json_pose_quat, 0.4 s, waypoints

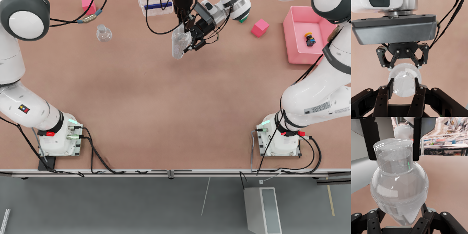R 346 -50 199, -52 78 -34, 85 53 -9, 70. L 361 -60 306, -9 -6 -99, -88 -47 11, 43. Camera -296 -15 1035, 33 -1 -94, 0 -100 1
{"right": {"position": [0.346, -0.050, 0.199], "rotation": [0.520, -0.419, -0.702, -0.249], "gripper": 0.070}, "left": {"position": [0.361, -0.060, 0.306], "rotation": [0.049, 0.857, -0.512, -0.022], "gripper": 0.043}}

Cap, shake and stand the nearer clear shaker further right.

{"right": {"position": [0.333, -0.061, 0.203], "rotation": [0.553, -0.473, -0.664, -0.174], "gripper": 0.033}, "left": {"position": [0.361, -0.054, 0.300], "rotation": [0.129, 0.858, -0.492, -0.068], "gripper": 0.003}}
